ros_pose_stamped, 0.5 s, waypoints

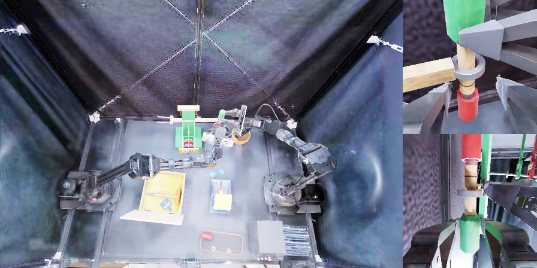R 330 -133 245, 24 96 -11, -97 24 -3, 28. L 306 -126 198, 96 -20 -21, -20 -98 1, 39. Camera -228 18 1229, 42 -4 -91, 1 -100 5
right_pose: {position: {x: 0.3303, y: -0.1328, z: 0.2454}, orientation: {x: -0.470, y: 0.580, z: 0.402, w: 0.530}}
right_gripper: {position: 0.0277}
left_pose: {position: {x: 0.3057, y: -0.1262, z: 0.1985}, orientation: {x: 0.775, y: -0.074, z: 0.624, w: 0.069}}
left_gripper: {position: 0.0394}

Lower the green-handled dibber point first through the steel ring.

right_pose: {position: {x: 0.3302, y: -0.1328, z: 0.2220}, orientation: {x: -0.467, y: 0.576, z: 0.404, w: 0.535}}
right_gripper: {position: 0.0000}
left_pose: {position: {x: 0.1768, y: -0.1183, z: 0.1651}, orientation: {x: 0.789, y: -0.209, z: 0.576, w: 0.039}}
left_gripper: {position: 0.0402}
